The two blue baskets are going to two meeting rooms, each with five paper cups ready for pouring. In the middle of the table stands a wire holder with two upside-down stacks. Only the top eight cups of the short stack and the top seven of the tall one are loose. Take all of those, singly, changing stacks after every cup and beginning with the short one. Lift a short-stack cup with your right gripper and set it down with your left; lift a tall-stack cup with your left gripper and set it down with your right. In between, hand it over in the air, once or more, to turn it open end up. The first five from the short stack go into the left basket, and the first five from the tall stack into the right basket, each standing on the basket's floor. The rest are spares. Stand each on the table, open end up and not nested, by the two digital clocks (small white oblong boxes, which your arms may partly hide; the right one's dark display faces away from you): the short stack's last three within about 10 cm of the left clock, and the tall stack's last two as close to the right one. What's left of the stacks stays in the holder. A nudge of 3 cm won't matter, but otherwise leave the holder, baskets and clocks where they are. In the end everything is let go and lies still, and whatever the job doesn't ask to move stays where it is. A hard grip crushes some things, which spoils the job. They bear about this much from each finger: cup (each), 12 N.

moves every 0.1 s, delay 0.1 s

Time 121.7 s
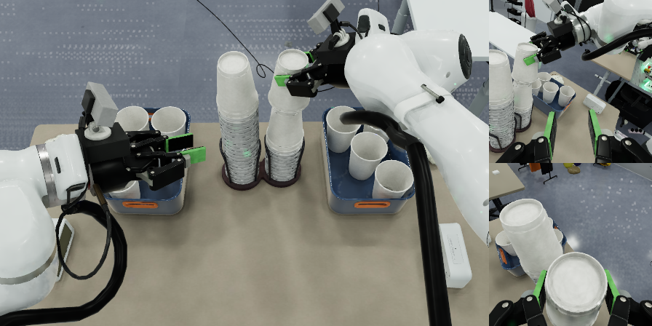C556 R518666419427550546553500585068e594627277 L481647360587526543549467420044e374629229

R508499451478510515500
R504502458475511517500
R497497469476511517500
R490495479476511517500
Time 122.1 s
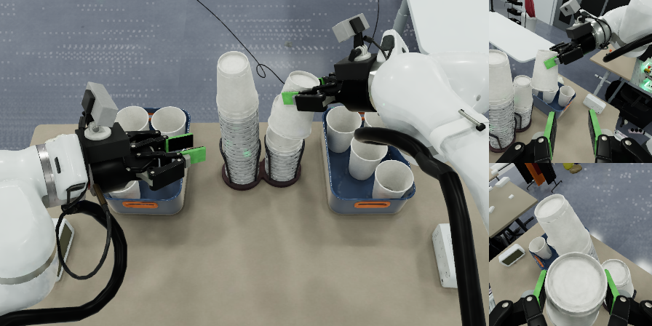C556 R521664402423548542561536571068e599623263 L481647360587526543549467420044e374629229

R489497481476511517500
R489495480476512517500
R489494480476512518500
R489495480476511517500
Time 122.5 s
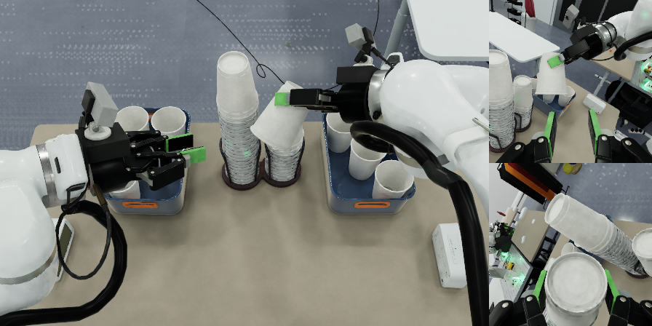C556 R516662394418543538556573539068e600623259 L481647360587526543549467420044e374629229

R489495481476511517500
R489495481476512517500
R489495481476512517500
R489495481476512517500
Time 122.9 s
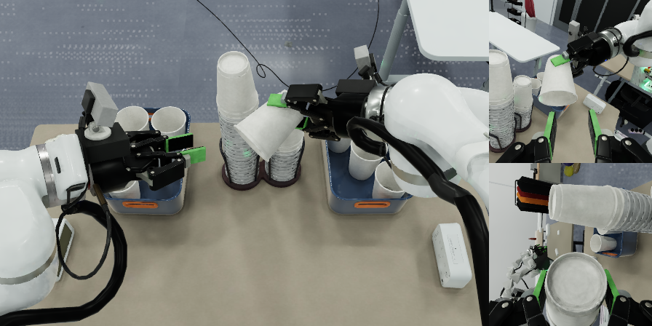C556 R512660388415537538541591505068e602622254 L481647360587526543549467420044e374629229

R489495481476512517500
R490495482477512517500
R490496481477511516500
R493497487483508512500
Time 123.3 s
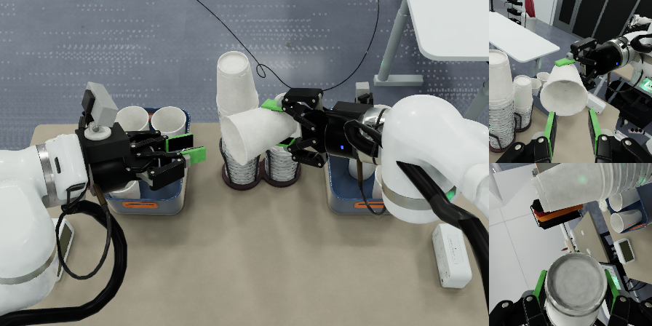C556 R507658379413529541511591461068e603623247 L481647360587526543549467420044e374629229

R495498491490506508500
R498499496495503504500
R500500498
hold
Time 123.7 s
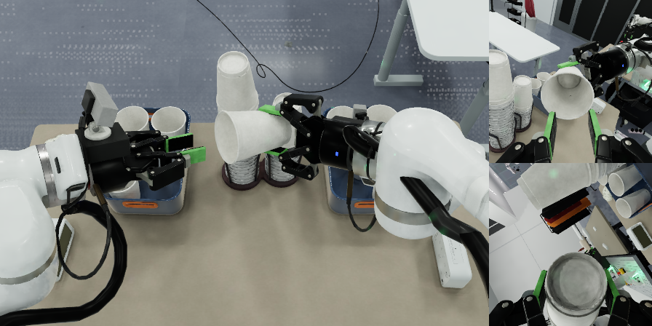C556 R505657376414526543500585448068e604623244 L481647360587526543549467420044e374629229

hold
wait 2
L513505511499502501500
L526509521498503502500
L534511525
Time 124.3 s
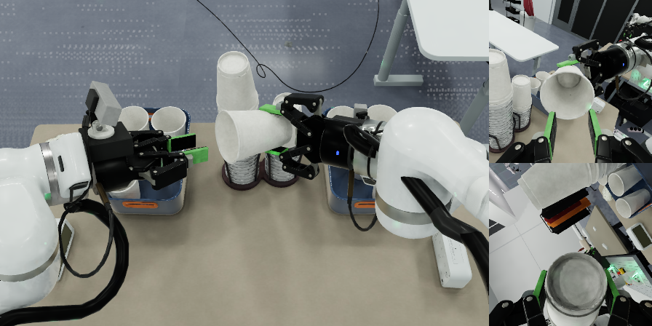C556 R505657376414526543500585448068e604623244 L484649361587527541548467419044e376628231

L532507519
L517502507501499499513
L506501504501499500513
L504501503500500500511
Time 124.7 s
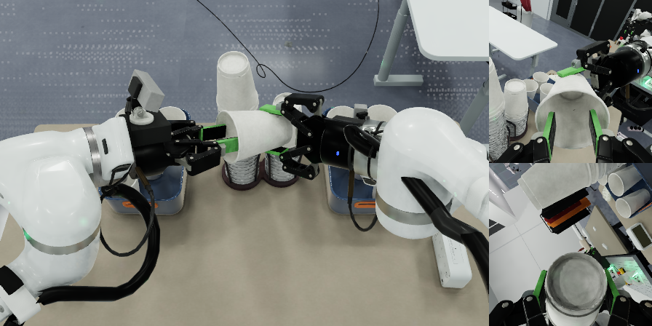C556 R505657376414526543500585448068e604623244 L494652368587528540548466419046e383624242

L508502504
L513503506
L514503507
L509502505
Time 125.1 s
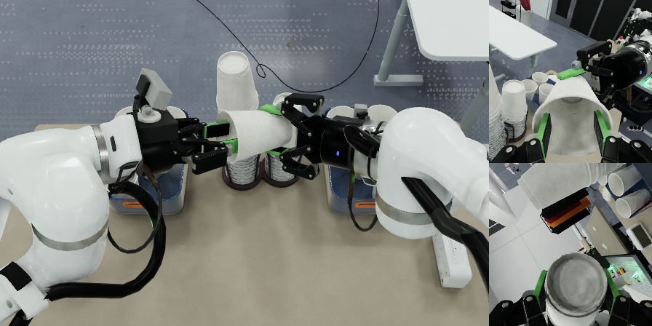C556 R505657376414526543500585448068e604623244 L496652369587529539548466419057e385624243

L503501502
R497500498
R497500498
R498500499 L502500501
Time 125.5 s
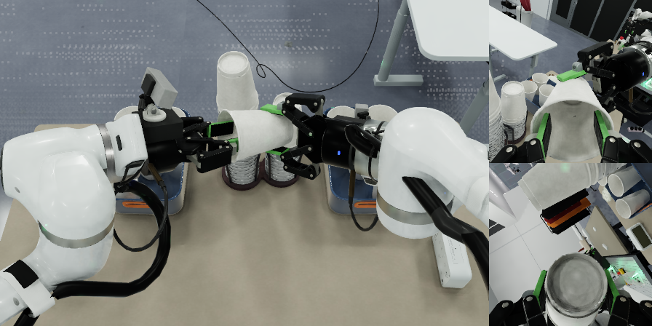C556 R506657376414526543500585448068e604623244 L498653370587529540548466419057e386624245

L502500501
L502500501
L502500501
hold
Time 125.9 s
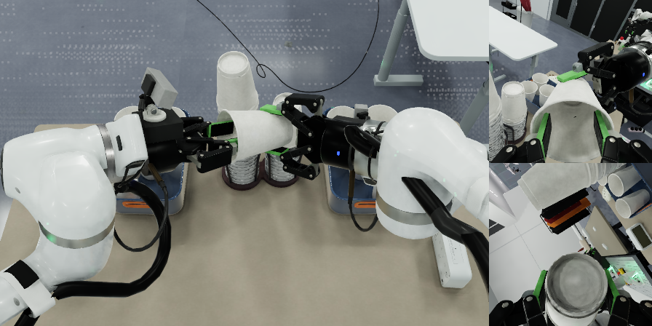C556 R506657376414526543500585448068e604623244 L498653370587528540548466419057e387624245

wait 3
R500500499501500500521 L499500499
R502499498501500500521 L498500499
R513496493500500500519 L483496493
R529494492500501500509 L466493489499499501500
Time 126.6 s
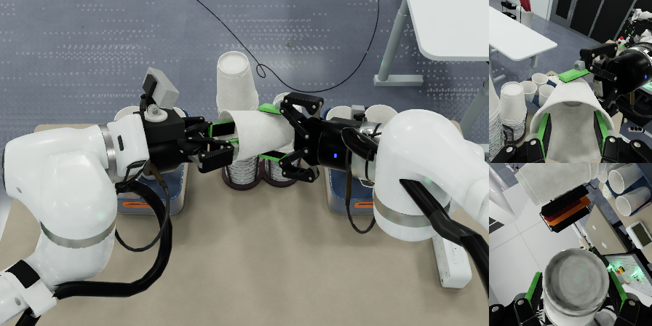C556 R504657375413526542500586448080e605623244 L498653370587528540548466419057e387624245

R531493490 L456502492494498508500
R527495491 L459515500489498514500
R519498495501500498500 L465531514483495521500
R517498496 L465536520481494524500
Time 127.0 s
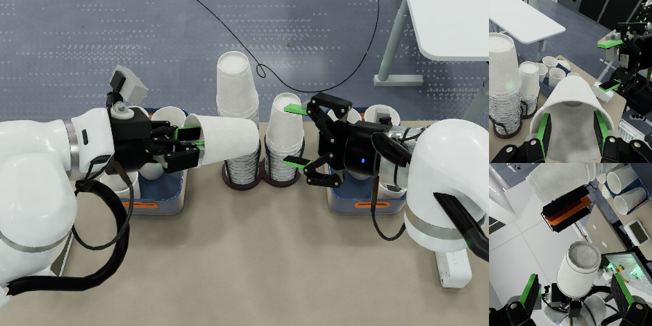C556 R514654370413525543500586449089e609624236 L482656369581544539555465424057e384625238

R513498496509498495500 L465540524481492526500
R512498496517496491500 L467540525481491525500
R510498496523494488460 L468543526482489525500
R509498496526493486460 L468544527482489525500
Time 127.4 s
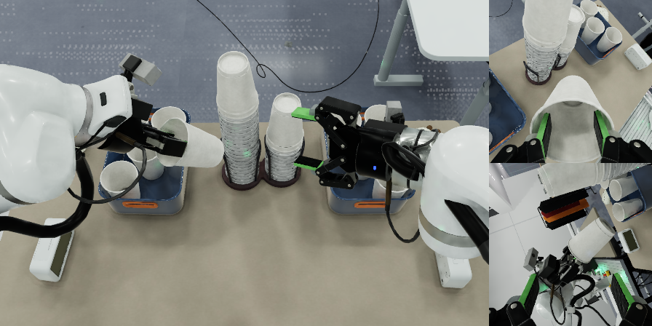C556 R517652368413526543511593466088e611625232 L469674379555578530575469442057e395623247

R508497495527492486460 L467544529483487525500
R508497495527492486468 L467544529483486524500
R509498496527493487478 L468542528484486523500
R509498496527493487489 L468541527484485521500
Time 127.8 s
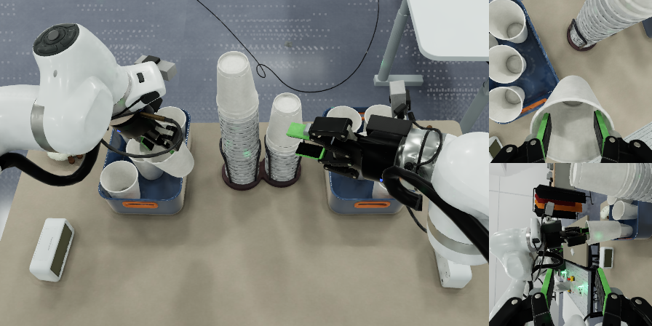C556 R519651365413526542532594508050e612626229 L456694390521597514592485463057e405625267

R508498496527493486500 L475527521489488515500
R508497495527493486500 L482517514493492510500
R508497496527493486500 L488503503497496505500
R508498496527493486500 L492498499499499503500
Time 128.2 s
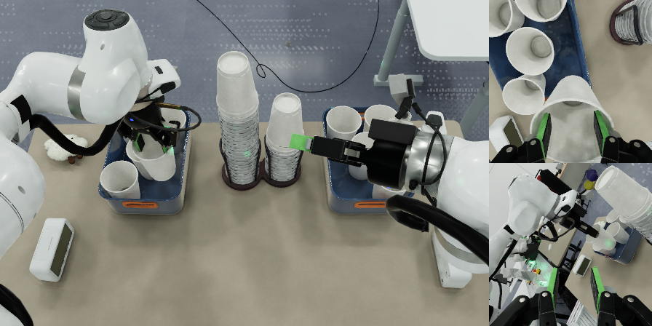C556 R520649362413526542546574549044e614628226 L448706398502600501598499478057e411630284

R508498496526493486500 L496497499
R508498496525493487500 L495498499
R508499498518495491500 L495499499
R507499500512497494500 L495499499
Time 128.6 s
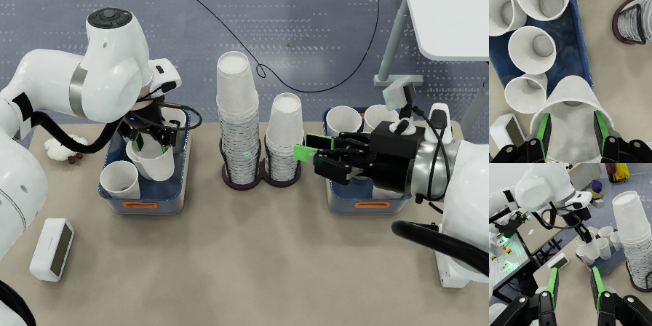C556 R521648359413526542550544575044e616629223 L448705398501600500598499478057e411631284

R505501502505499497500 L497499499
R504501502 L498499499
R505501503
R505501503
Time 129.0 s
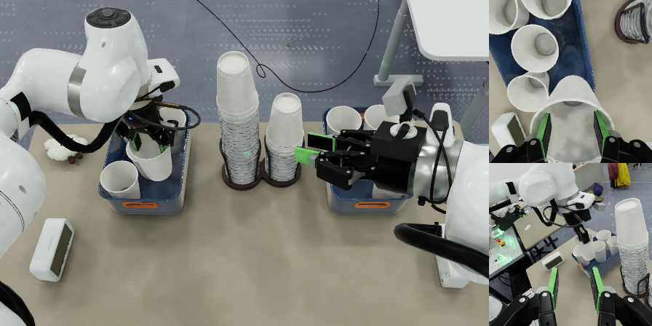C556 R522647359413526542549534581044e616629222 L447705398500600500598500478057e411631284

R504501503
R503501501
hold
hold
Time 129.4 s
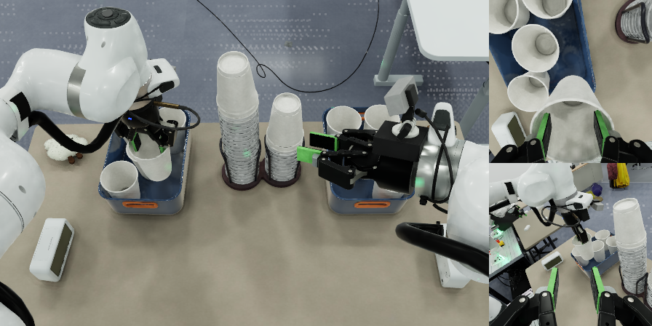C556 R523647359413526542549534580044e617629222 L447705398500600500598500478057e411631284

hold
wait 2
L500516500
L499532499500500502500
L500551500
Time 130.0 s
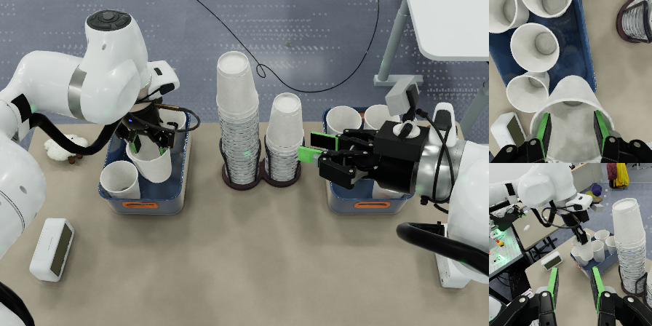C556 R523647359413526542549534580044e617629222 L447706397500600500598500479057e411631284

L502556501
L501552502
L500546502
L501530501
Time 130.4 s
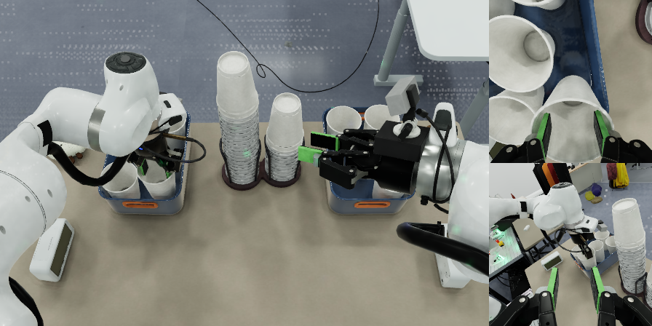C556 R523647359413526543549534580044e617629222 L447731397498600500598502479057e412632287

L501521501
L501509501
L501505501
L501502501500500500487
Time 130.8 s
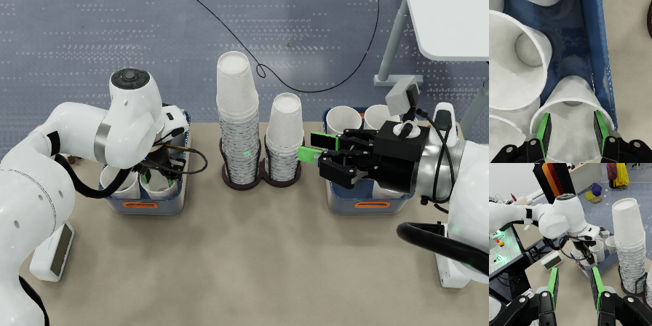C556 R523647359413526543549534580044e617629222 L447738397498600500598502479057e413634289

L501500501500500500487
L501500501500500500489
hold
hold
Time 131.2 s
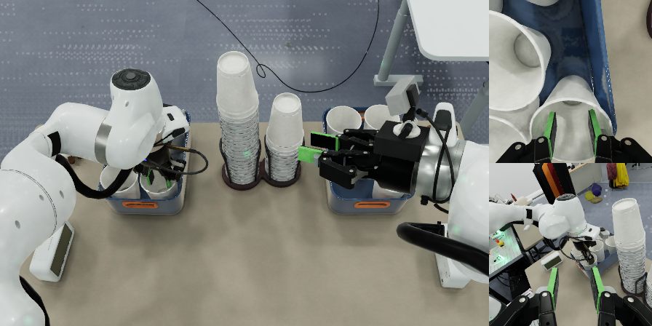C556 R523647359413526543549534580044e617629222 L447738397498600500598502478044e413634289

L500500500
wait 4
L501478500501501500500
L502456501502501499500
L509441502507504496500
